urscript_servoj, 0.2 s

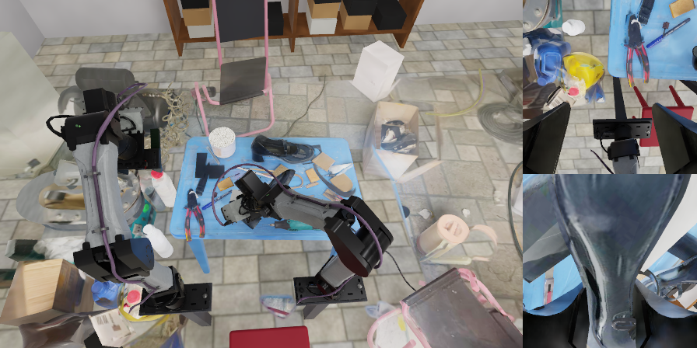R joints 44 85 48 -23 9 -72, 285 -41 67, 46 22 -86, 79 34 51, 36. L joints 11 86 109 -88 6 10, 275 273 294, 43 -3 -90, -2 -100 3, 87. Camera -181 -24 940, 54 -2 -84, -6 -100 -1
servoj([0.7606, 1.4901, 0.8366, -0.4017, 0.1564, -1.2621]) # right
rq_move(149) # right
servoj([0.1945, 1.5085, 1.9061, -1.5325, 0.1114, 0.1818]) # left
rq_move(0) # left

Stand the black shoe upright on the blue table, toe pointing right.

servoj([0.7979, 1.4239, 0.7323, -0.1119, 0.3364, -1.0691]) # right
rq_move(255) # right
